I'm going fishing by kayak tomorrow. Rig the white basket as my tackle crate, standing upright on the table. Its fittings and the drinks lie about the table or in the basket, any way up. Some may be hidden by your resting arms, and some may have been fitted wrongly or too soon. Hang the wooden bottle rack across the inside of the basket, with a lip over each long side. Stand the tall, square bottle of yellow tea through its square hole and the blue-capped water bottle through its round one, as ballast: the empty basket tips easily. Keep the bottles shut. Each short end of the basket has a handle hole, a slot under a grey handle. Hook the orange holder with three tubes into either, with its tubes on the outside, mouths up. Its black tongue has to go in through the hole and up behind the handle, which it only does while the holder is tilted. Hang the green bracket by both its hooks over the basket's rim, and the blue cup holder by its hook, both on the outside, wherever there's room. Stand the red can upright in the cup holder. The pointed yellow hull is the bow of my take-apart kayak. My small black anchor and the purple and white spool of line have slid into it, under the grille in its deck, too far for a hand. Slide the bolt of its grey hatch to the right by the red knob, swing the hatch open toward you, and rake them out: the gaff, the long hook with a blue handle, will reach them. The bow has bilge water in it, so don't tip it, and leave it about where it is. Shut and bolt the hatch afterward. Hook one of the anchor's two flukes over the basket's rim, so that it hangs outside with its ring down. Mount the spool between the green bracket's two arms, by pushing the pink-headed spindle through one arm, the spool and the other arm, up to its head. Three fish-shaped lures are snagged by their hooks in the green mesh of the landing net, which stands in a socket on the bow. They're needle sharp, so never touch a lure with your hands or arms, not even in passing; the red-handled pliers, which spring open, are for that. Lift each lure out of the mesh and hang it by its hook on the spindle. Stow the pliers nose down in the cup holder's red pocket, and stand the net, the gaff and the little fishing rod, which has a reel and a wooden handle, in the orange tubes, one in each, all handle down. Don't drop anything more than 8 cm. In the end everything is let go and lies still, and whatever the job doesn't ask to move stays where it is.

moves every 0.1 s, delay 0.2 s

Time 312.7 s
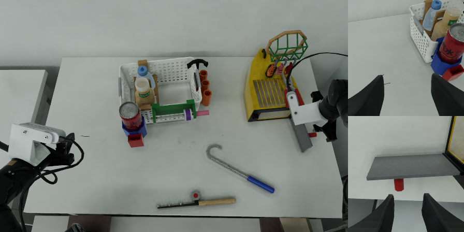C564 R603686330515598511490491599028 L429650310520558579597499475049

R511512492492499498500
R510509492494499497500
R509506491494499497500
R509504490495500498500
R508505489495500498500
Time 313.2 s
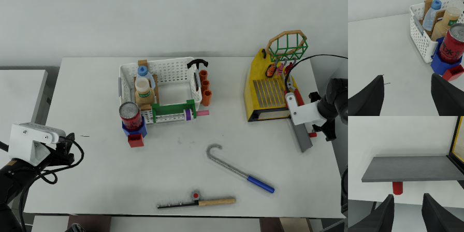C564 R604689331515598508488494599028 L429650310520558579597499475049

R508504490495500498500
R507504490495500498500
R506504491496500498500
R504504492496500499500
R502503493497500500500
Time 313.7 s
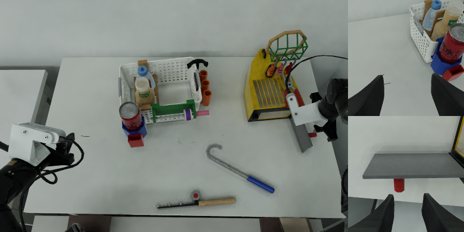C564 R605690331517598507488495599028 L429650310520558579597499475049

R501502495
R500502497
hold
hold
hold
